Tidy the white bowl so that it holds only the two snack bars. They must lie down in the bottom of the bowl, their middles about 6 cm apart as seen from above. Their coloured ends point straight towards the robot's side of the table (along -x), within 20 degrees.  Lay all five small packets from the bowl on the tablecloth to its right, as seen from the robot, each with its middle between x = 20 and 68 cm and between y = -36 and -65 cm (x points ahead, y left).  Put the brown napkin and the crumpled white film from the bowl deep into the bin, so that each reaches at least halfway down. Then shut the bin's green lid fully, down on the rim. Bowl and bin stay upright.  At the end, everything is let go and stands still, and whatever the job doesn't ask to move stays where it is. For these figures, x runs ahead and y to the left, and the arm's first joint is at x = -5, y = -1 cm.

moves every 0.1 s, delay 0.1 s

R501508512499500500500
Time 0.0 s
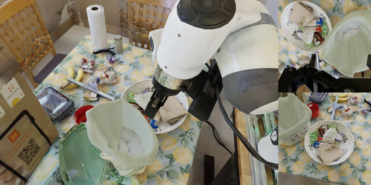C550 R512619343493595531450524417089e636533329

R502517525498500499500
R501517525
R500520532497499500492
R499522534496498500492
R500525538496498500495
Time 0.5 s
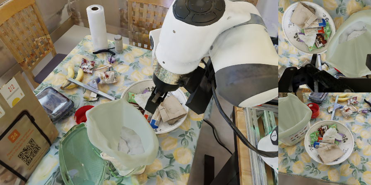C550 R513624350494595530449523417084e635533330

R500521531496499500500
R500522531496499500500
R500523532496498500500
R500526536495498500500
R500522530496498500500
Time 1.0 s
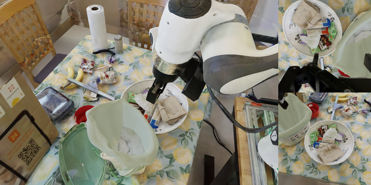C550 R515633363495597526450520416082e632532332

R499524529495499500494
R498527529495499500494
R498531532495499500495
R497526527496499500500
R497529526496498499500
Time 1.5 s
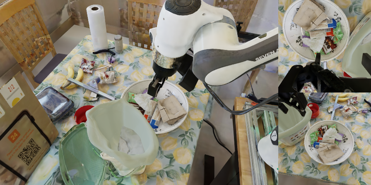C550 R516642375496598521450516415075e627532336

R496531526495498500500
R495535528495498500500
R496529524496499500500
R495532523496499500494
R493534522495499500494
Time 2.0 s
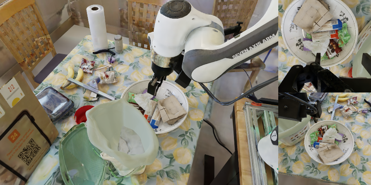C550 R517654384497599517451513414074e619533342

R492538524495499500500
R492531521496499500500
R490534521496499500500
R488536520496499500500
R488540521495499500500
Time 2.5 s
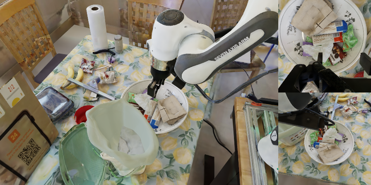C550 R517667391499599512451510413069e610535348

R488534518496499500500
R488536519496499500493
R487539518496499500493
R487543519496499501495
R488536517496499501500
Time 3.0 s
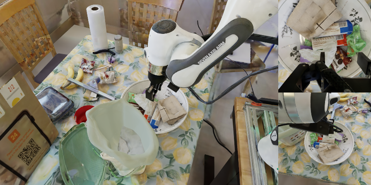C550 R516680397500600507451506413062e599540355

R488537517496499501500
R487535517497499500500
R487533516497499500500
R487530515
R488526513498499501500
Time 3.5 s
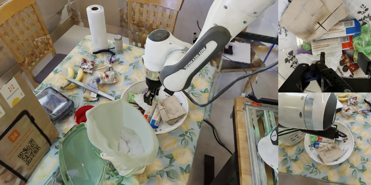C550 R514694401501600503452503412062e590547363

R490521512
R491516510498500502500
R491513509
R492510509
R492509508499499501500
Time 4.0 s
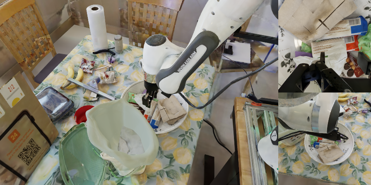C550 R513701404501600501451501413062e585552367

R492509507
R492509507
R493507506
R494505506
R495502505
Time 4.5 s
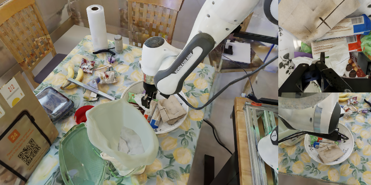C550 R513704404502600500452501412062e584554369

R495501505
R495500505
R495500505
R496500504
R497501503
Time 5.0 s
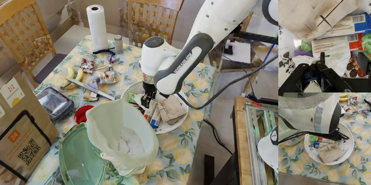C550 R512705405501600500452501412062e583555369

R498501501
hold
hold
hold
hold
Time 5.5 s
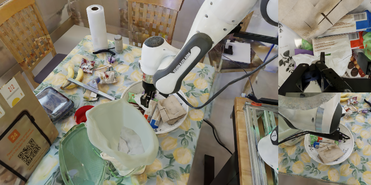C550 R511705406500600500452500412062e583555370

hold
R501504496499500500500
R501509494
R502514493
R502518494499499500500
R502519496
R501517497
R500514499
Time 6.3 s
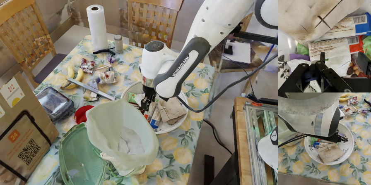C550 R512710404500600499453499412062e581557371

R499512500
R499508501
R499507501
R500508501
R500509501
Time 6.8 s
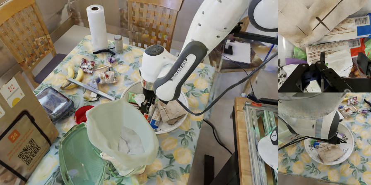C550 R512714404500600498453499412062e579560372

R500507502
R500505502
R500502502
R500501502
R501500502
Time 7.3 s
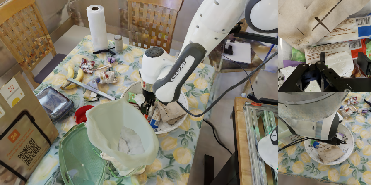C550 R511716404500600498453498412062e578561373

R501500502
R501500502
R501500502
R501500502
hold
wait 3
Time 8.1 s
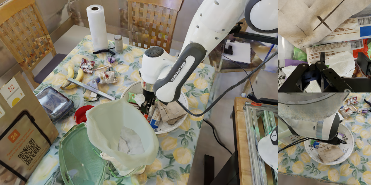C550 R512716404500600499453499411062e578561373

hold
R500500499500501500472
R500500499500501500472
R500500500500501500476
R500500500500501500486
R500500500500501500495
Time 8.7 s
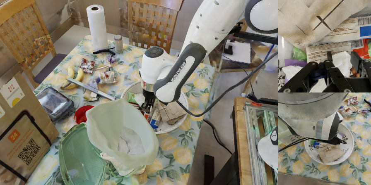C550 R512716404500600499453499412039e578561373

hold
hold
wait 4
R500495499
R500490499
R498475498
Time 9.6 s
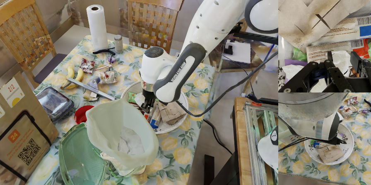C550 R512716404500600499453499412039e578561373

R498461496
R499448493
R501441490
R505453489
R509469488
